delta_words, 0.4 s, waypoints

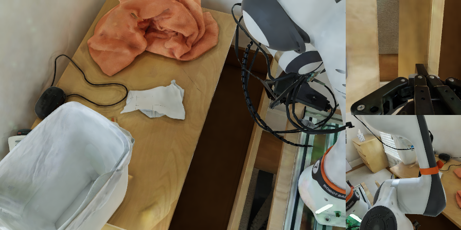R 313 1032 633, -24 97 -7, -93 -21 30, 0. Camera 991, 0 87 50, 100 0 0

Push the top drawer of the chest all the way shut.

R left 63 down 10 away 24 tipaway 4 tipleft 11 close 1
